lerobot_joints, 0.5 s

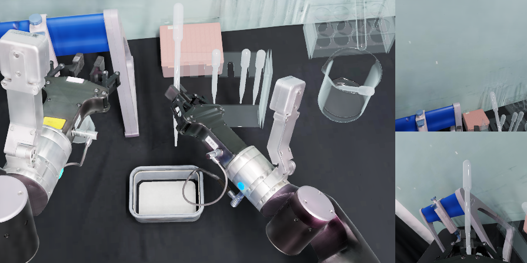R joints 20 17 -29 -93 61 11 0, 564 21 237, 78 62 4, 51 -61 -61, 7. L joints -41 37 29 -124 -84 48 53, 533 130 366, 92 -25 -31, -25 -97 4, 20. Camera 85 10 1064, 45 -2 -89, -4 -100 0
{"right_j1.pos": 20.2, "right_j2.pos": 16.8, "right_j3.pos": -28.8, "right_j4.pos": -92.9, "right_j5.pos": 61.3, "right_j6.pos": 10.9, "right_j7.pos": 0.4, "right_grip.pos": 10, "left_j1.pos": -41.2, "left_j2.pos": 36.7, "left_j3.pos": 28.8, "left_j4.pos": -123.7, "left_j5.pos": -84.5, "left_j6.pos": 47.5, "left_j7.pos": 52.9, "left_grip.pos": 28}

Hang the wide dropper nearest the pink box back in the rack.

{"right_j1.pos": 19.9, "right_j2.pos": 18.1, "right_j3.pos": -36.8, "right_j4.pos": -84.4, "right_j5.pos": 35.2, "right_j6.pos": -18.2, "right_j7.pos": 10.2, "right_grip.pos": 6, "left_j1.pos": -42.1, "left_j2.pos": 42.9, "left_j3.pos": 22.8, "left_j4.pos": -124.2, "left_j5.pos": -98.1, "left_j6.pos": 50.1, "left_j7.pos": 38.4, "left_grip.pos": 35}
